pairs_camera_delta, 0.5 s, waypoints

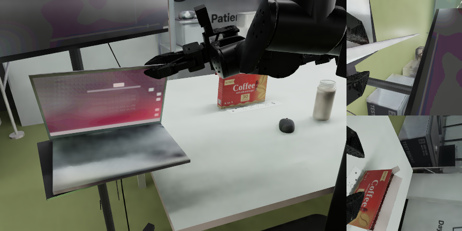R 441 -208 1091, -73 10 68, 60 -37 71, 62. L -78 -131 788, -96 26 10, -6 -54 84, 48. Camera 542, -5 -91 -42

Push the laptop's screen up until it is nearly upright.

R: grip=-1 | L: position x=-18 y=-25 z=+65 rotation rx=-10.8 ry=-0.9 rz=-4.0 grip=-10
